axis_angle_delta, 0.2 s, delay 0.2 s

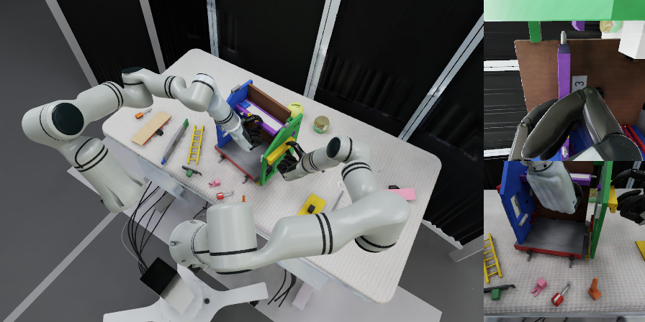R 428 -124 178, 73 68 -2, -1 -1 -100, 20, tips -15 98 107, -32 117 133, -29 87 77, -41 86 60, -60 81 54. L 455 -13 191, 100 -4 -9, -9 2 -100, 11, tips 14 97 105, 40 108 134, 36 84 80, 48 85 63, 64 81 53. Camera -136 -338 976, 46 31 -83, 57 -82 0

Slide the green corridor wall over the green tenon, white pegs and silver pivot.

right position: 0.3 0.8 0.0; rotation: -0.49 -0.31 -0.82 0.2; gripper: 0.0; thumb: 0.0 0.0 0.0; index: 0.0 0.0 0.0; middle: 0.0 0.0 0.0
left position: 0.0 0.0 0.0; gripper: 0.0; thumb: 0.0 0.0 0.0; index: 0.0 0.0 0.0
